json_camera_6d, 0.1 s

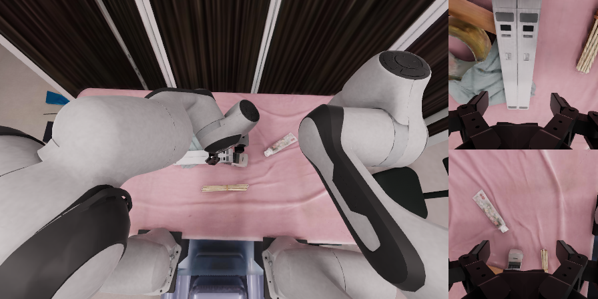R 265 -15 595, 0 34 94, -6 94 -34, 85. L -65 6 798, -41 33 85, 1 93 -36, 80. Camera 871, 1 -36 -93
{"right": {"position": [0.265, -0.015, 0.595], "rotation": [0.998, 0.055, -0.024, -0.060, 0.939, -0.337], "gripper": 0.085}, "left": {"position": [-0.065, 0.006, 0.798], "rotation": [0.913, 0.137, 0.385, 0.012, 0.933, -0.361], "gripper": 0.080}}

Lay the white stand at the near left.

{"right": {"position": [0.265, -0.015, 0.595], "rotation": [0.998, 0.055, -0.024, -0.060, 0.939, -0.337], "gripper": 0.085}, "left": {"position": [-0.079, 0.016, 0.839], "rotation": [0.914, 0.135, 0.382, 0.013, 0.933, -0.360], "gripper": 0.080}}
